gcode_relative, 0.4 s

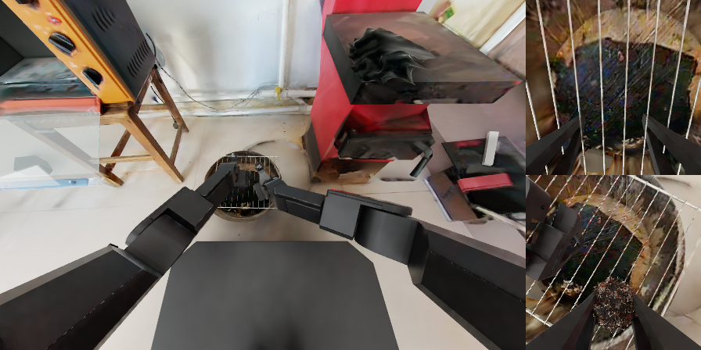R 541 28 149, 45 24 -86, 47 -88 0, 39. L 582 152 118, 22 -3 -97, -3 -100 2, 73. Base. Camera 219 26 808, 50 0 -86, 0 -100 0

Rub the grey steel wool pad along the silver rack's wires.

T1 G91 G1 X-7.0 Y0.1 Z-5.0 A-0.1 B0.7 C0.1 S34.1
T2 G91 G1 X0.1 Y-0.7 Z-0.5 A-0.2 B0.1 C-0.1 S33.2
